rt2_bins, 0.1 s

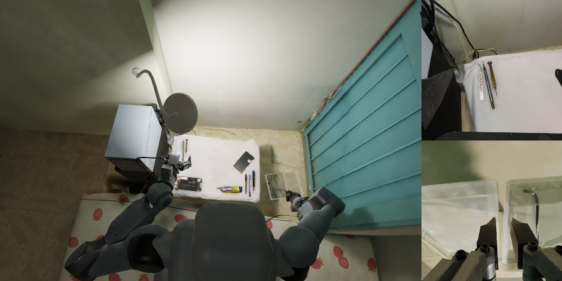R 360 -457 18, 55 11 -83, -18 98 0, 14. L 425 209 472, 82 -12 -56, -16 -99 -2, 101. Camera 35 45 1596, 38 1 -92, 6 -100 1

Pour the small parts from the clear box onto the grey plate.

0 128 128 134 128 128 128 255 128 128 128 128 128 128 0
